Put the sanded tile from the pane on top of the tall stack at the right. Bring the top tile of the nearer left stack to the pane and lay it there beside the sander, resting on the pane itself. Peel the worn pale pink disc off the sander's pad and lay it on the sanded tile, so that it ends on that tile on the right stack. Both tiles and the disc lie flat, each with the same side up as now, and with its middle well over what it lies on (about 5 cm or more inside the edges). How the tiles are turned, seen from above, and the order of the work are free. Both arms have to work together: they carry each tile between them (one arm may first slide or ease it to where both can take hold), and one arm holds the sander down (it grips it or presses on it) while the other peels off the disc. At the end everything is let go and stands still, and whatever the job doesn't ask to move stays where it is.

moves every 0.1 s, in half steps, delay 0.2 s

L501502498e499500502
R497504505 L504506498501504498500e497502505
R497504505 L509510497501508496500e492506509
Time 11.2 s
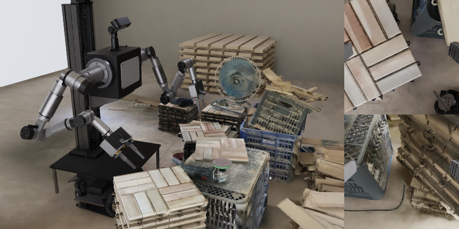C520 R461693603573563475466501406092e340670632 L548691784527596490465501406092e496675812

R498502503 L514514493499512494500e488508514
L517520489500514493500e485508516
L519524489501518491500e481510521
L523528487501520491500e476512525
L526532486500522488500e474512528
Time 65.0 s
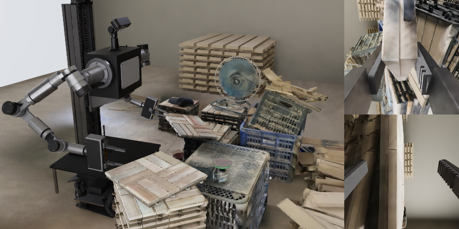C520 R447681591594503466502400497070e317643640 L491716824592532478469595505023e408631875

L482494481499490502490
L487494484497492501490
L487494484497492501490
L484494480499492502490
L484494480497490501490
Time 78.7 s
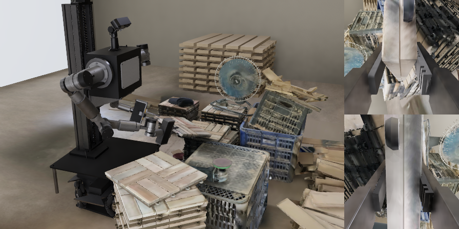C520 R507720770553524581530405509023e408676676 L476713805595530503470595491023e385637847

R500472493498500489490 L500486493498500489490
R499482494500500493490 L501490496498500492490
R502488487499504494490 L507492490499504494490
R505488477499506494490 L513494484499506494490
R507486476499506494490 L517494482498506492490
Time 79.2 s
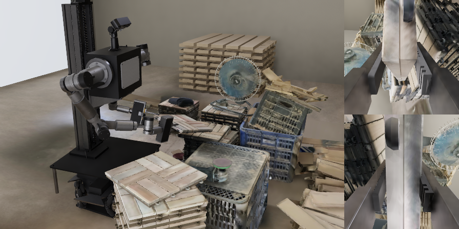C520 R507715768555522580523403510023e404677675 L476711803597523501477597490023e386640847

R505488474499508494490 L515494481498506492490
R505486474499508494490 L517492482499506494490
R505488474499506494490e484510487 L515492481499508494490
R505488477499506494490e487508487 L514494483499508494490
R507494476499508497490 L517496482501508496490
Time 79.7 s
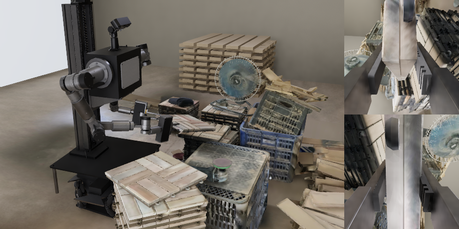C520 R509711761562519576518402510023e398679674 L480710798598518495482598490023e389644847

R508498474501508498490 L519496482499508497490
R508498474501508498490 L520498480499508497490
R507498471500508500490 L522498478499508497490
R507498471500510500490 L522498478501508498490
R508500474501510498490 L520498480501510498490
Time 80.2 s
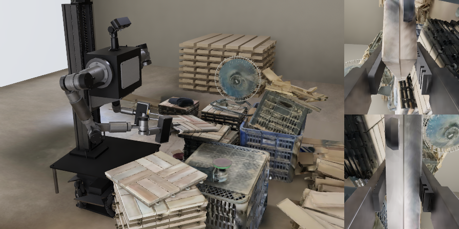C520 R511710755567518572517402510023e395680672 L484709793598515488483598490023e391647849

R508500474501508498490 L519498482501510498490
R504500479 L516496487500506500490
R506498480500506500490 L517498485498506499490
R507500478500508500490 L519500482499508497490
R508500477501510498490 L522498481501508498490
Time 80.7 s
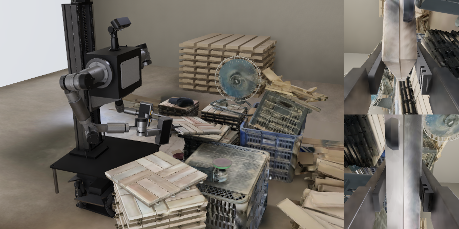C520 R513710748572518567517402508023e392680671 L489709789597515481483598492023e394649851

R508500474501510498490 L522498481500508500490
R508500474500508500490 L522498481500508500490
R508500474500508500490 L523498479501508498490
R508500474500508500490 L522498481499508497490
R505500482500506500490 L516498487501506498490
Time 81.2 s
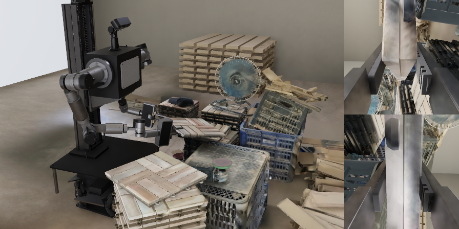C520 R515710741578517560517402506023e389681671 L495709783595515473483598494023e398652853

R507500483501506498490 L517498485501508498490
R508500477501508498490 L521498483501508498490
R508500477502508501490 L522498481500508500490
R508500477500508500490 L522498481500508500490
R508500477500508500490 L522498481500508500490
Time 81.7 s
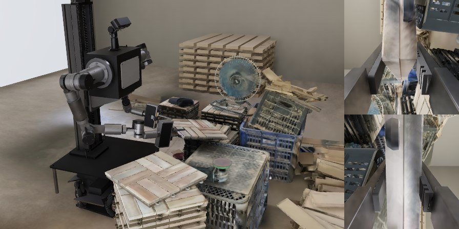C520 R517711735582517555517402505022e388681670 L499710779593514467483598495023e401654854

R508500477500508500490 L522498481499508497490
R508500477501508498490 L522498481499508497490
R507500483501506498490 L517498485501506498490
R504500483500508500490 L517498485500506500490
R506500480500510500490 L521498483500508500490
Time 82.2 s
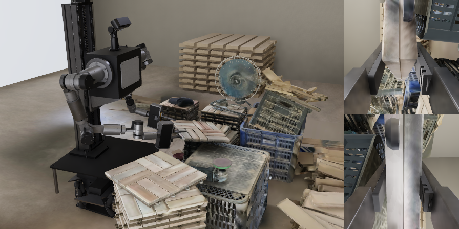C520 R519711729586516549517401503023e386681670 L504710774590514460483599497023e406657855

R507500478500508500490 L522498481500510500490
R505500477500508500490 L522498481501510498490
R505500477500510500490 L522500481498508499490
R505500477501510498490 L522498481498508499490
R505500477501508498490 L523498479501510498490
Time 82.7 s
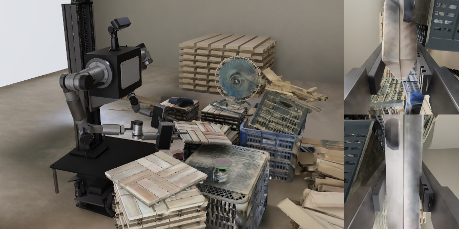C520 R520711724589516542517401502023e385681671 L509710769587514453483598498023e410660856

R505500484500506500490 L517498485501508498490
R503500485500508500490 L516498487498508499490
R500500481500510500490 L519500482500510500490
R501502477500512500490 L522500478500510500490
R502502479500512500490 L520500480498510499490
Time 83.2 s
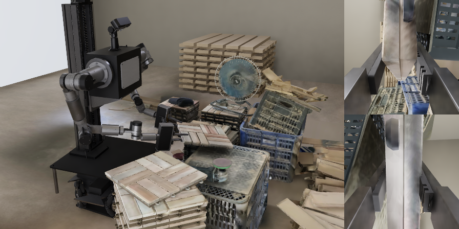C520 R521712718593516534517401500023e384681670 L514710764583514445483599500023e416663858

R502502479500510500490 L520500480498512499490
R502502479500510500490 L522500478501512498490
R501500484500508500490 L517498485500508500490
R498500484500510500490 L515500484498510499490
R496502481500514500490 L518502481498512499490
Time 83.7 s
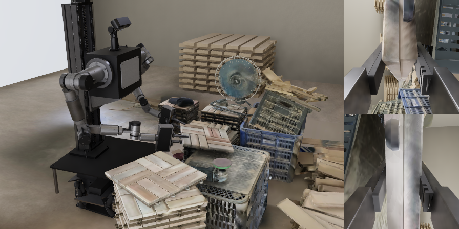C520 R522712713595516526517401499023e383681670 L519711760577514438483599501023e424666860

R494502480500514500490 L522500478500514500490
R494502480500514500490 L520502477501514498490
R493502481498514499490 L520502477498514499490
R497502491500508500490 L513500487498508499490
R497502491500508500490 L513498487501508498490
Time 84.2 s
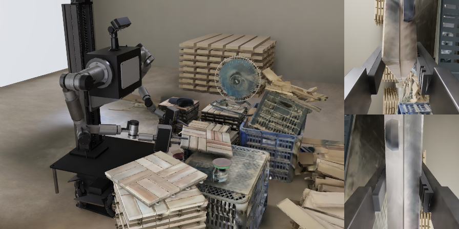C520 R520713707598516514517401497023e382681670 L523712754570514429483599502023e435668862

R497502483500512500490 L517502482500512500490
R497502483498512499490 L519502479498512499490
R497500486498510499490 L519500482498512499490
R499500487500510500490 L517500482498510499490
R498500489500510500490 L515500484498510499490
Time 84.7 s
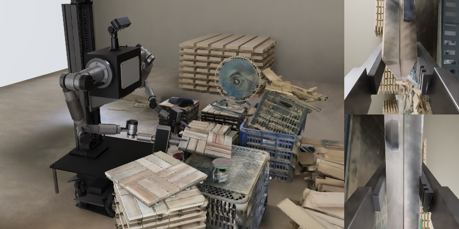C520 R519714703599516503516401496023e382681671 L527713749561513422484599504023e448668864

R498500492500506500490 L512498489501508498490
R499504494500504500490 L510500492
R499508494500504500490 L507508493500504500490
R501508496500504500490 L507508493
R501506496498504499490 L507506493498504499490
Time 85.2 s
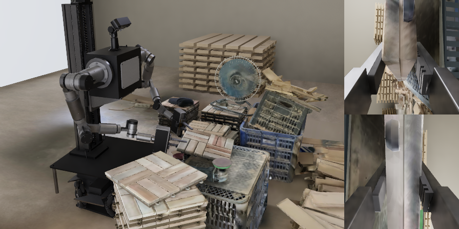C520 R519715701599516497516401495022e382680672 L529715747557513419484599505023e456668865

R501506496 L506506494
R499504497500502500490 L506504494499504497490
R499504497500504500490 L506502494
R501504498 L506502494
R501502498 L505502496501502498490
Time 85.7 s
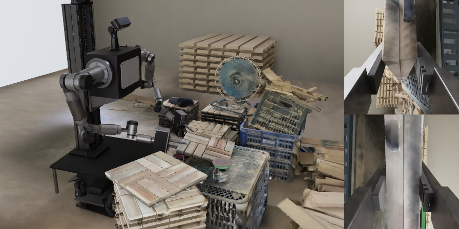C520 R518717700598516494516401495023e384681671 L530717745554513417484599505023e462669864

R499502497 L505502496
R499502497501502498490 L503502495
R501502498 L502502497498502499490
R501502498498502499490 L504502498
L505500496
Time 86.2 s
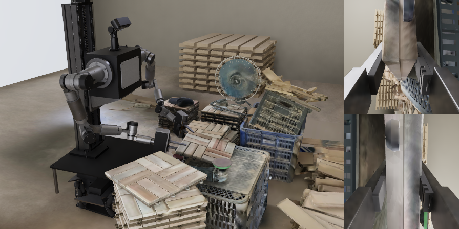C520 R518719699598516493516401495023e385681671 L531718744553513416484599505023e464669863

R500500500 L504500498500502500490
R501502498500502500490 L504500498
L502500497
R500500500 L502500497
R499502497 L504502498499502497490
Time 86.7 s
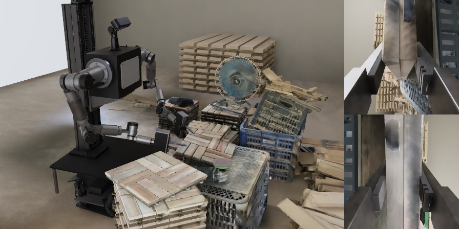C520 R518719699598516491516401494023e386681671 L532719744551513415484599506023e467669863

R501502498500502500490 L504502498
R501502498 L504500498
L502500497500502500490
hold
hold
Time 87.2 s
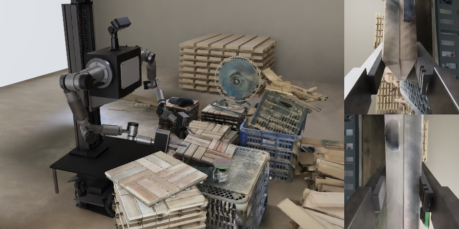C520 R518720698598516490516401495023e387681671 L532720743550512414484599505023e468669862

hold
hold
R500512500500500500540 L500510500500500500540
R500524500500502500540 L500522500500500500540
R500526500498500499540 L500528500500500500540
R501524498498500499530 L500528500500500500530
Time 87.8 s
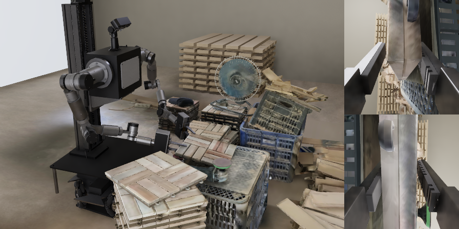C520 R518721698598516490515401494035e387681671 L533721743550512414486599506035e469669861

R501516498500500500517 L500516500499500502517
R494514501 L498512506
R486520503 L496520514
R484522502 L496522517
R491512499 L498514511
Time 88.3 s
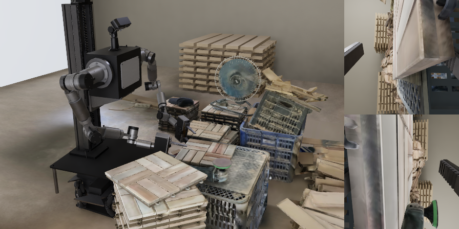C520 R517727699598516490515401493072e391681670 L533727744550512414486599505072e471670859

R487504501 L497504512
R482500502 L493500517
R480500501 L494500520
R481500500 L495500518
R483500501 L496500517
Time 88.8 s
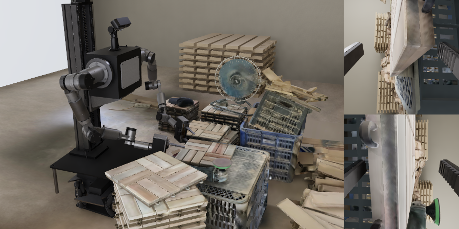C520 R514728699598515490515401493072e389681670 L532728747550512414486599505072e471670860

R484500502 L495500516e489496509
R487500501 L497500512e488498507
R490500501 L496502509
R490500501 L496502509
R488502500 L495502511
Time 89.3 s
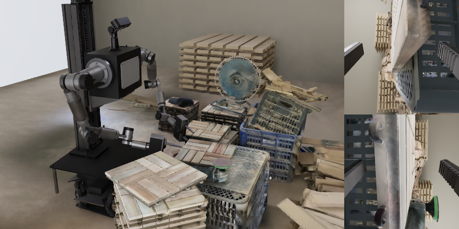C520 R511728700598515490515401493072e386682670 L531728751550511414486599505072e469668863

R490502501 L496500509
R490500501 L497500508
R493500500 L497502508
R493500500 L497502508
R493500500 L498500506
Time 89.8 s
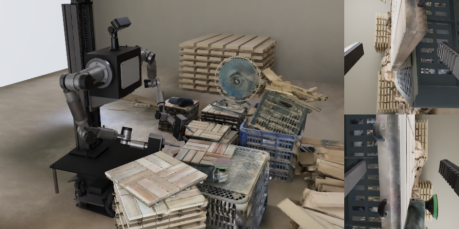C520 R508727700598515490515401493072e384682669 L530727753550512414486599505072e469667864

R493502500 L498500506
R496502499 L498502506
R496500499 L499502504
R496500499 L499502504
R494500501 L498502506
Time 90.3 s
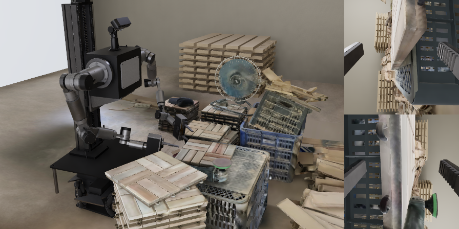C520 R507727700598515490515401493072e382681669 L530727755550511414486599505072e469666865

R494500501 L497500505
R496500499 L497500505
R496500499 L498502506
R493502500 L499502504
R493502500 L499502504
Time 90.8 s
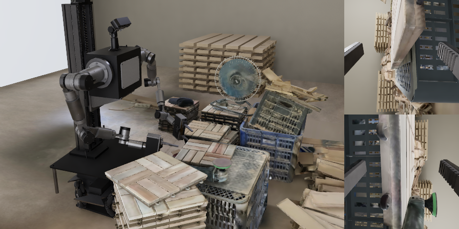C520 R506727700598515490515401493072e381681669 L529727756550511414486599505072e469665866

L499502504
hold
hold
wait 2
R493458488511502498520 L498460503494498508460
R488416478524504497520 L496420507492498516460
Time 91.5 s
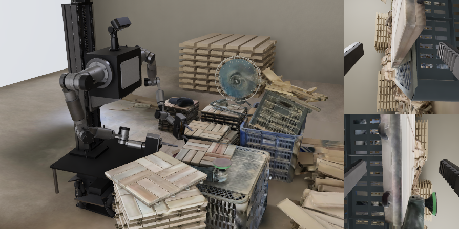C520 R505727700598515490515401494072e378681669 L529727757550511414486599505072e469663868

R485404471528504497511 L496410502490498519460
R485404471529504500500 L499414494490498519460
R484404473529504500500 L504416479488498521464
R484404473530506498500 L509418465487498523477
R484404473531506497500 L510418459488496521490
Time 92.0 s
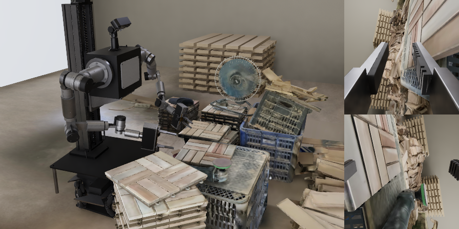C520 R502705694598515490512404473091e364676672 L529706756550511414472596496016e468655875

R484404473530506498500 L510420456488496521500
R491446485517502499500 L505456474491498513500
R496488495 L500488493496500507500
hold
hold
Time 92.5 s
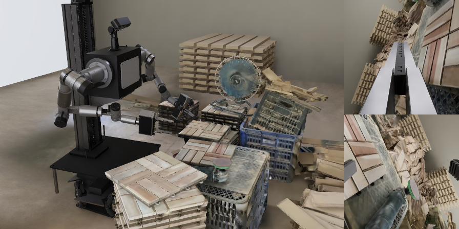C520 R499684689598515490509412453092e353660687 L532689748551511415458590487000e463657875

hold
hold
R505502496500502500500e504508493
R514506483498506499500e514516493
R526512464498510499500e528522494
R538516446497516501500e540528493
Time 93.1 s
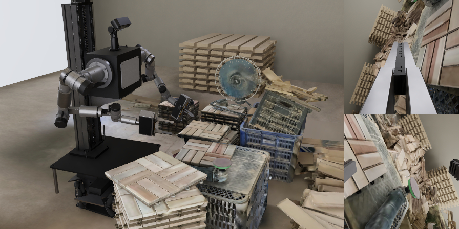C520 R500685687598515488508412452092e355662686 L532690748551512415457589487000e463657875

R547520428499520502500e556534491
R557520413501524503500e568538487
R565518402502528501500e582540485
R571516396503530502500e596536482
R574512391505532503500e606532481
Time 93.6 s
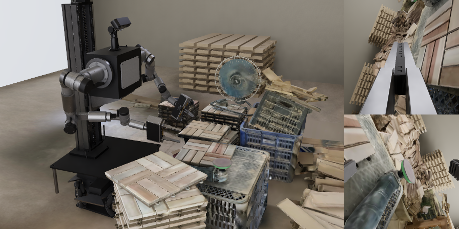C520 R511690670594517472501412452092e368670683 L532690748551512415457589487000e463657875

R575506389509534504500e615524478
R573500393512536503500e621514477
R573494400516534505500e626502476
R570486412517532507500e627490474
R567480427520530506500e625478474
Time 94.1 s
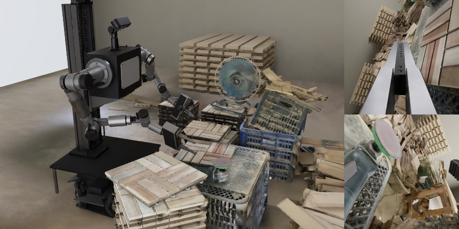C520 R530694641580524446489416447092e397675678 L532690748551512415457589487000e463657875

R565474445523526508500e622466475
R560468463525522509500e615454478
R554462483525518509500e607444480
R548456500526514512500e598438483
R542452513526510512500e589432485
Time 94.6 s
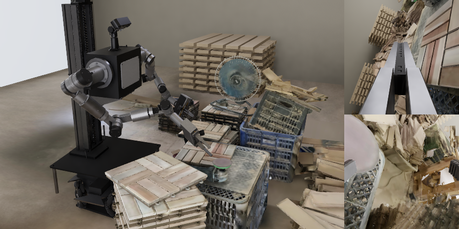C520 R546689626563543435481427434092e428668672 L532690748551512415457589487000e463657875

R535448528524506511500e577430489
R528448538521504512500e565430492
R520448542518500512500e555432493
R513450542517498511500e544440495
R508456539513498509500e533446498
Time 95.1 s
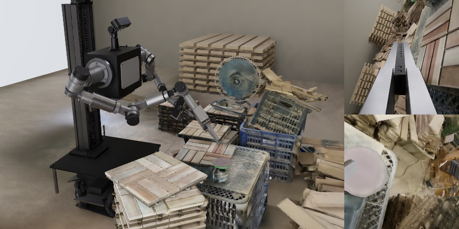C520 R555676633551565443485442420092e449649668 L532690748551512415457589487000e463657875

R504462534510498507500e524456499
R502474526508498506500e517468499
R502484516e510482499
R501494506e503494499
hold
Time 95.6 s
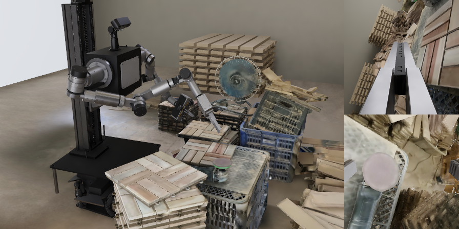C520 R557668640548572450489449415092e456639667 L532690748551512415457589487000e463657875

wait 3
R502514497503498502500e503500492
R509548487513496509500e510502473
R515586474526494515500e519502446
R516608468538494515500e523502424
R514608464547498512500e521502413
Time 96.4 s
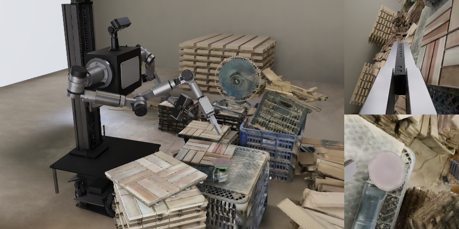C520 R558675640545578457494455411092e458638663 L532690748551512415457589487000e463657875

R514592468551500510500e519498409
R513566473548502503500e513496415
R512538479539504499500e506500432
R507520486524504499500e501498458
R503506492510502499500e501500484
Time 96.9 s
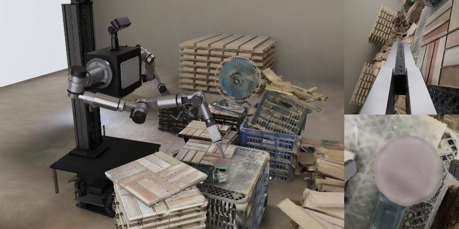C520 R562699632539592497497498400092e462639643 L532690748551512415457589487000e463657875

hold
hold
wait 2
L499500497e497504498
L495502485496502502500e489518488
L492506468492504509500e480536472
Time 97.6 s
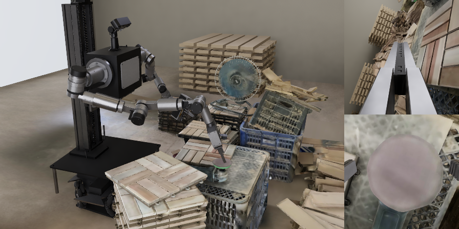C520 R562700631539592500497502400092e463638639 L532690748551512415457589487000e463658874

L490510453490504512500e469554456
L490514438487504516500e461564439
L489518426490506519500e461572421
L491520415490506522500e461572407
L496524408492502526500e467568394
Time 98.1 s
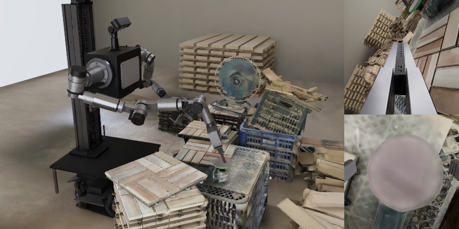C520 R562700631539592500497502400092e463638639 L528693734545510411444581481000e455670860

L500520402492500531500e468562381
L503520401497500527500e474552375
L506514403496498531500e482540375
L507508409497496529500e486528380
L507502421500496526500e489516390
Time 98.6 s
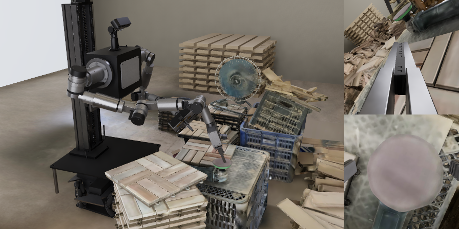C520 R562700631539592500497502400092e463638639 L529700710541518411424562477000e448684833

L507498435500496522500e494508407
L506496451501496517500e497504431
L505498470501498510500e499500458
L503498488e499500483
L498498496
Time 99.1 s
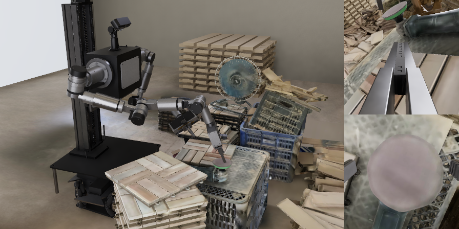C520 R562700631539592500497502400092e463638639 L530700695540525412415547475000e446688812

hold
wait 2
L500502493499500502500e502500494
L501508477499500509500e511500483
L503516459497500515500e523500472
L502522439498500518500e534498460
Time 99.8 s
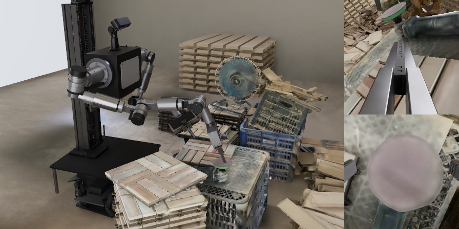C520 R562700631539592500497502400092e463638639 L530701693540526412414545475000e446688808

L501524422499500523500e544496448
L500522409500502526500e552492439
L499518403501502524500e556486434
L497514400501500524500e558480430
L496512401503500524500e558474430
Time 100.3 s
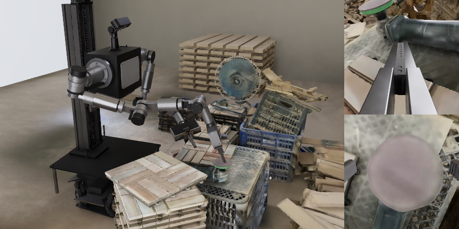C520 R562700631539592500497502400092e463638639 L530708674533533411407525475000e457686796

L497508407505500522500e557470432
L497502414505498518500e552466436
L496498426506498513500e546464442
L500496438505498511500e539466449
L501496451504498508500e532468459
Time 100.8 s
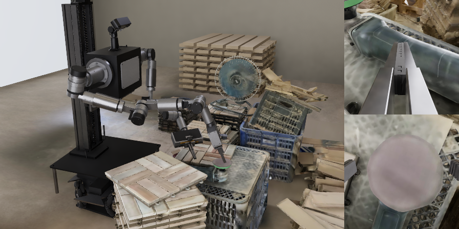C520 R562700631539592500497502400092e463638639 L528712649526543414404504474000e471679779

L501494465504498505500e523476469
L500494481e512486482
L500496493e504494493
hold
hold
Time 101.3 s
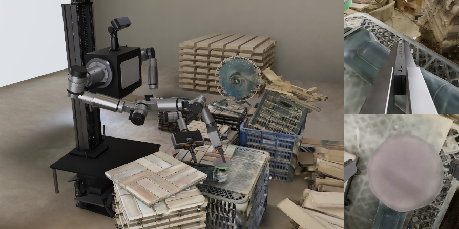C520 R562700631539592500497502400092e463638639 L528711641525547415404501472000e477673771

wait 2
L500502500
L500504500
L500504500
L500506500
L501506498
L500504500
L498502499
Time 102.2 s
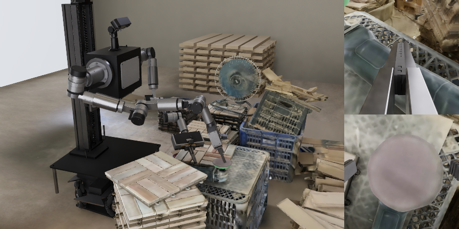C520 R562700631539592500497502400092e463638639 L528713641525547415404501472000e477673771

L500504500
L500504500
L500504500
L500506500
L500506500
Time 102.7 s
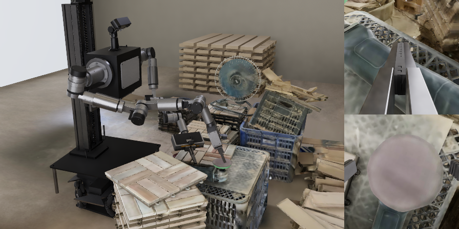C520 R562700631539592500497502400092e463638639 L528713641525547415404501472000e477673771

L500504500
hold
L500504500
L500506500
L500506500
